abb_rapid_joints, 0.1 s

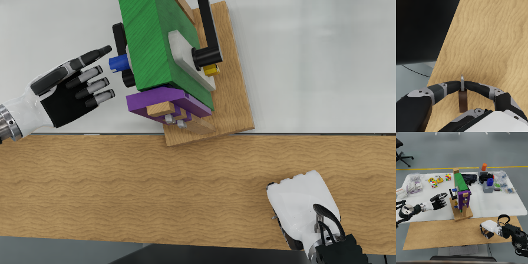R joints 19 -37 23 108 -109 12 -27, 245 -129 52, -25 24 -94, 87 48 -11, 3, tips -4 124 201, -4 149 205, -13 120 143, -34 125 144, -52 130 146. L joints -38 42 -21 -84 -34 -1 9, 455 130 218, 54 -77 34, 45 -8 -89, 28, tips 10 112 206, 12 160 211, 20 119 144, 41 125 145, 59 131 146. Camera 317 -162 859, 6 22 -97, 12 -97 -21
T_ROB_R: MoveAbsJ [19.2,-37.0,23.2,108.4,-108.5,11.9,-26.7], vmax, fine, tool0;
T_ROB_R: g_MoveTo 3.3;
T_ROB_R: Set_thumb [-3.7,124.1,200.6];
T_ROB_R: Set_index [-3.6,148.8,204.6];
T_ROB_R: Set_middle [-12.8,120.2,143.4];
T_ROB_R: Set_ring [-33.8,124.5,144.4];
T_ROB_R: Set_little [-51.9,130.4,146.2];
T_ROB_L: MoveAbsJ [-38.2,41.6,-21.4,-84.1,-33.9,-1.1,9.0], vmax, fine, tool0;
T_ROB_L: g_MoveTo 27.5;
T_ROB_L: Set_thumb [9.9,111.6,206.0];
T_ROB_L: Set_index [12.3,159.7,211.0];
T_ROB_L: Set_middle [20.2,119.3,144.0];
T_ROB_L: Set_ring [40.6,125.4,144.9];
T_ROB_L: Set_little [58.5,130.7,145.6];

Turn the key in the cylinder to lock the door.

T_ROB_R: MoveAbsJ [17.6,-33.9,26.5,106.8,-100.1,14.0,-26.0], vmax, fine, tool0;
T_ROB_R: g_MoveTo 0.0;
T_ROB_R: Set_thumb [-3.7,123.3,200.9];
T_ROB_R: Set_index [-3.6,149.4,205.0];
T_ROB_L: MoveAbsJ [-37.6,43.6,-19.6,-86.4,-25.6,-2.2,3.9], vmax, fine, tool0;
T_ROB_L: g_MoveTo 22.6;
T_ROB_L: Set_thumb [9.9,112.3,205.8];
T_ROB_L: Set_index [12.3,158.9,210.7];
T_ROB_L: Set_middle [20.2,119.3,143.8];
